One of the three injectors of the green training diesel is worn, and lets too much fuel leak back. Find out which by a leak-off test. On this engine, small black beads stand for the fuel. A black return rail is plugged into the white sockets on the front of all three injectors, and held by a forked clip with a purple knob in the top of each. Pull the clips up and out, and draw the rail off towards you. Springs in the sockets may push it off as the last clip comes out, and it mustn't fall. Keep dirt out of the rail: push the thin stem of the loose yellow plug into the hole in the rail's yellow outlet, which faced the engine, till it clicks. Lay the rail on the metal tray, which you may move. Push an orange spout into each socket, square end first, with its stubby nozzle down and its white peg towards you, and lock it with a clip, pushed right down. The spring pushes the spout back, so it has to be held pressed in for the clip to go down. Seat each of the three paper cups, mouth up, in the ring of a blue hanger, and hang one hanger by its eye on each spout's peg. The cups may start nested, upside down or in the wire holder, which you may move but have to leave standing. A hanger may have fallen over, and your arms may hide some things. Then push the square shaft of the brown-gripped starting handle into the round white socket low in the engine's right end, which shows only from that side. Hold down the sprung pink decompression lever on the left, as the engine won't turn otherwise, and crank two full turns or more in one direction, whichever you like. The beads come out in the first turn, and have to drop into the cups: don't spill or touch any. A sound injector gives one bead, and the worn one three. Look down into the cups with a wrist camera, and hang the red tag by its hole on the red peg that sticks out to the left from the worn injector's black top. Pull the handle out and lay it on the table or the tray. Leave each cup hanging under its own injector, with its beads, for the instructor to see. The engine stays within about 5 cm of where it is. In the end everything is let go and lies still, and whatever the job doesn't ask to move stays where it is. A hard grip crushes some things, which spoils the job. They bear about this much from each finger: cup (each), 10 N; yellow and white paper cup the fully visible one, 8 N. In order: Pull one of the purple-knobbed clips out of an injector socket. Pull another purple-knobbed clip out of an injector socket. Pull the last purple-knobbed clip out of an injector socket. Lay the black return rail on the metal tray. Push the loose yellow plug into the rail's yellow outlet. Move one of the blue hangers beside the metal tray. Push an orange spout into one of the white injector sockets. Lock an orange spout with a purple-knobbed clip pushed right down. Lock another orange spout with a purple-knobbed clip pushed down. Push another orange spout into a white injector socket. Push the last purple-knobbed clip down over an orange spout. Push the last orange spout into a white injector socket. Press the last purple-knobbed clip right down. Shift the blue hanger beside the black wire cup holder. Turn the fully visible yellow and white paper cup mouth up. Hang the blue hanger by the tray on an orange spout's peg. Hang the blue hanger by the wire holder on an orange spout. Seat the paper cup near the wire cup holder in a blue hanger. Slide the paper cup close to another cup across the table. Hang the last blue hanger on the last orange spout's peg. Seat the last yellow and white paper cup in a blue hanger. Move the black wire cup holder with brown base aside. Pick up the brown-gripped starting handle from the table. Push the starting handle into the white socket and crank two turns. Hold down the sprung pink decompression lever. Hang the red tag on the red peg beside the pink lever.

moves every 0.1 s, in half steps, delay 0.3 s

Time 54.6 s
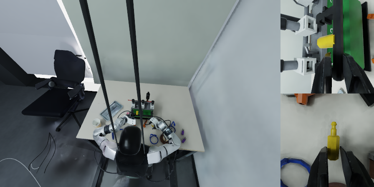C550 R534745347475594523570501571016e561695301 L489711365562544565496584447014e420701318

hold
hold
hold
L492472499502506496490
L482444496505512491490
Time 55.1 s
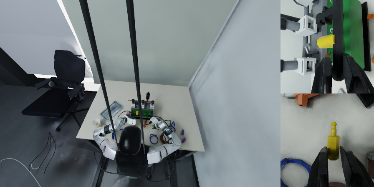C550 R534744347475594523570501571016e561695301 L489711365562544565496584447014e420701317

L481442479509526495490
L489452463512540503490
L496486450516548513490
L498510446516552520490
L497536448520550528490
L495548455526548533490
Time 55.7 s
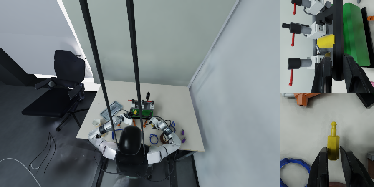C550 R534744347475594523570501571016e561695301 L485703361571541557488587453014e414697312

L501564469528546539490
L507576479528544542490
R491488505514484499490 L509568493521534537490
R481476508530470496490 L507558499515524529490
R468462515549454494490 L506534501505512516490
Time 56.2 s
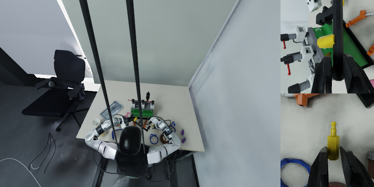C550 R534744347475594523570501571016e561695301 L486711351579549537455587480014e412695308

R459452522559446494490 L500518500501506507490
R456444528563442493490 L499506498
R452442530564442490490
R450442530564442490490
R448444528563442489490
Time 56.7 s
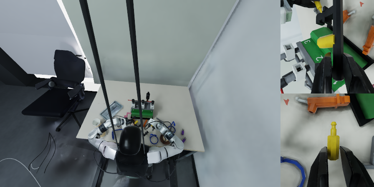C550 R531739348470587540550479584016e564692295 L487720350575558531440580496014e414697312

R447446524561442487490
R448450521561442487490
R447456517558442487490
R450460517558442487490
R450466514557444485490
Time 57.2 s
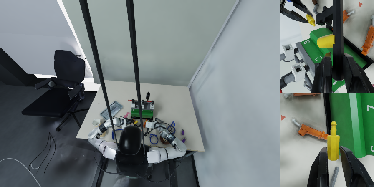C550 R521727354455567560511438578016e566690290 L487720350575558531440580496014e414697312

R449468513560444486490
R450476511560446483490
R453482512561446480490
R463492509548458480490
R474500505536468484490
